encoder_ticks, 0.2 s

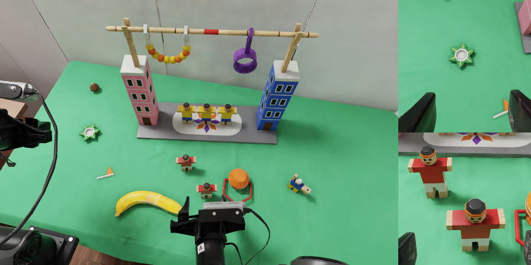R joints 90 108 -29 85 -59 -18, 188 -44 82, 84 22 -50, 25 -97 -1, 78. L joints 6 42 -43 0 54 0, 213 328 269, 64 7 -77, 10 -100 -1, 51. Camera 10 -66 724, 49 11 -86, 21 -98 0
3075,3282,1721,3012,1374,1839,78,2114,2530,1562,2050,2666,2047,51

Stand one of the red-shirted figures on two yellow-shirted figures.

3076,3284,1730,3017,1374,1837,79,2114,2530,1562,2050,2666,2047,52
